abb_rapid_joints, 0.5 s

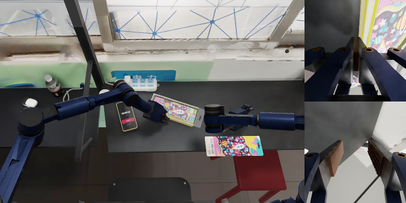R joints -20 53 -96 37 107 10, 464 -483 108, 43 -73 -53, 73 -6 68, 39. L joints 8 85 -52 74 -41 63, 465 -82 48, 11 -49 -87, 89 -33 30, 0. Camera -18 16 1183, 46 -2 -89, -2 -100 2
T_ROB_R: MoveAbsJ [-19.7,53.2,-96.3,37.4,106.6,10.2], vmax, fine, tool0;
T_ROB_R: g_MoveTo 38.7;
T_ROB_L: MoveAbsJ [8.5,85.0,-52.0,73.9,-41.0,62.8], vmax, fine, tool0;
T_ROB_L: g_MoveTo 0.0;

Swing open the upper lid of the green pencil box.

T_ROB_R: MoveAbsJ [-3.9,63.8,-71.0,69.1,90.2,-2.2], vmax, fine, tool0;
T_ROB_R: g_MoveTo 44.3;
